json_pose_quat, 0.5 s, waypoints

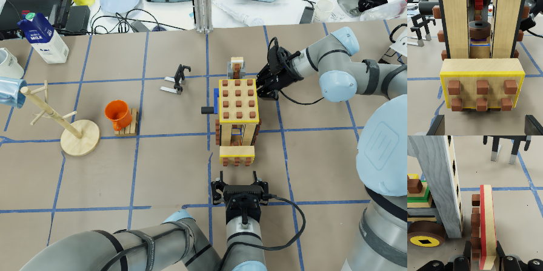R 673 -153 59, 2 71 -70, 100 -2 0, 27. L 387 -83 84, 86 -3 -50, -3 -100 0, 87. Camera 177 -20 802, 42 4 -91, -2 -100 -5
{"right": {"position": [0.673, -0.153, 0.059], "rotation": [0.270, -0.660, -0.644, -0.275], "gripper": 0.027}, "left": {"position": [0.387, -0.083, 0.084], "rotation": [0.008, 0.867, -0.015, 0.499], "gripper": 0.087}}

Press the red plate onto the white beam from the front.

{"right": {"gripper": 0.000}, "left": {"position": [0.415, -0.083, 0.069], "rotation": [0.006, 0.865, -0.012, 0.501]}}
